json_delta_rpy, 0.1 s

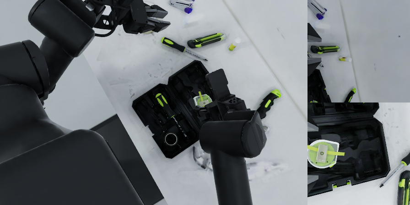R 391 35 85, 4 34 -94, 99 -12 0, 71. L 364 309 244, 80 -26 -54, -30 -95 2, 27. Camera 167 25 859, 8 14 -99, 86 -51 0

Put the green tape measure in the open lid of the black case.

{"right": {"position": {"x": -1.2, "y": -10.6, "z": 7.8}, "rotation": {"roll": 0.3, "pitch": 0.2, "yaw": 0.0}}, "left": {"grip": 0.26}}
